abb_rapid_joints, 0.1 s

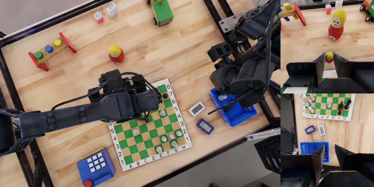R joints 32 72 60 -63 -1 31, -134 -250 151, -14 22 -97, 99 2 -13, 27. L joints -11 126 95 -63 -38 -94, 28 46 62, 62 -7 -78, -14 -99 -2, 20. Camera -115 16 704, 10 -5 -99, -42 -91 0
T_ROB_R: MoveAbsJ [31.7,72.2,59.9,-63.1,-0.9,31.2], vmax, fine, tool0;
T_ROB_R: g_MoveTo 26.6;
T_ROB_L: MoveAbsJ [-10.6,126.4,94.7,-62.6,-38.5,-93.8], vmax, fine, tool0;
T_ROB_L: g_MoveTo 19.9;

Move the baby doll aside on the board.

T_ROB_R: g_MoveTo 26.7;
T_ROB_L: MoveAbsJ [-13.5,127.5,90.4,-58.0,-47.6,-95.3], vmax, fine, tool0;
T_ROB_L: g_MoveTo 5.4;
